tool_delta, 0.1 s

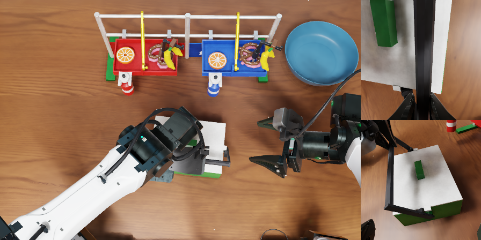R 170 746 212, -88 44 19, 29 19 94, 88. L -49 777 188, 1 97 25, -11 25 -96, 12. Camera 901, -1 94 33, 100 1 0

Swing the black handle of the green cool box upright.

R500500500500500500499 L505479488503503499498
